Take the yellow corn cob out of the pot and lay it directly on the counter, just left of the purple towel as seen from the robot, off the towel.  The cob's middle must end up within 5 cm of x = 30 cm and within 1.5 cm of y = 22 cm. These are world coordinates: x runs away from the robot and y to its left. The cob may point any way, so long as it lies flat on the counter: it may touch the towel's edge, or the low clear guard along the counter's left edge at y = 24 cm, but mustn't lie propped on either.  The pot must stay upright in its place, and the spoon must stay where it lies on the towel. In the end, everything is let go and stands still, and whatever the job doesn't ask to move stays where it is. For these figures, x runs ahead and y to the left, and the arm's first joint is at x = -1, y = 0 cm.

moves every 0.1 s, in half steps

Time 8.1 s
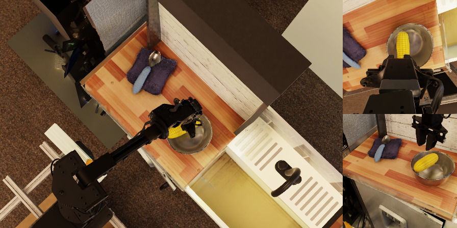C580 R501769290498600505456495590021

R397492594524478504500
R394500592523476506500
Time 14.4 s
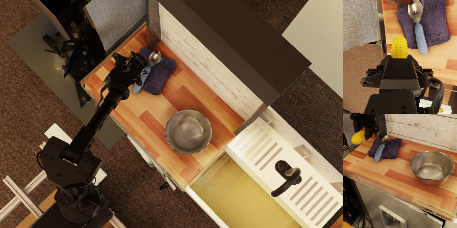C580 R465773322476594524436466569028

R431546551506492503490
R457558527502494502490
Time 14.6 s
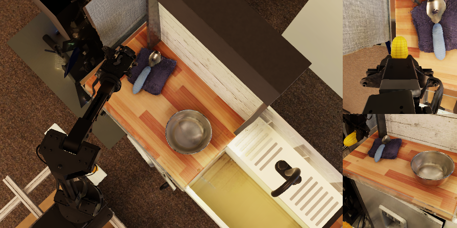C580 R459777328475593526436464568028

R480548511
R487534504
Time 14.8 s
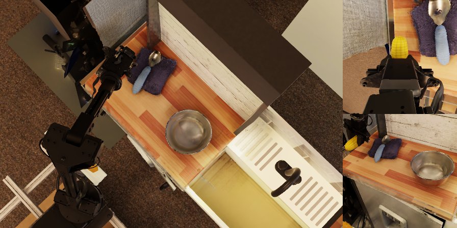C580 R459782328475593526436464568028

R489516502
R491504503
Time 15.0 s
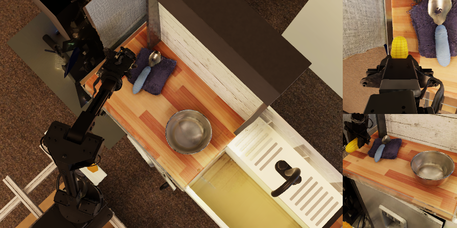C580 R459783328475593525436464568028

R489498504
R491498505
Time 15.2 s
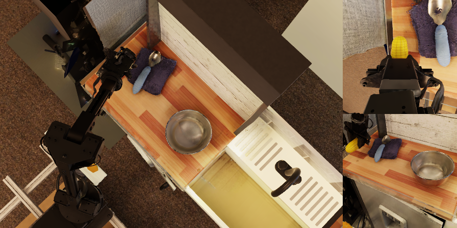C580 R459783328475593525436464568028

R491496507
R493498505
